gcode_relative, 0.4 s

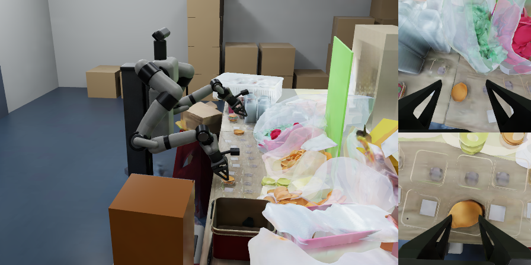R 367 -235 31, 47 0 -88, 4 -100 2, 55. L 447 405 141, 69 13 -71, 17 -99 -1, 89. Base. Camera 404 -1853 833, -9 93 -34, 99 10 0

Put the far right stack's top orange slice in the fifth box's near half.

T1 G91 G1 X12.1 Y6.2 Z30.0 A0.3 B-0.1 C0.3 S54.4
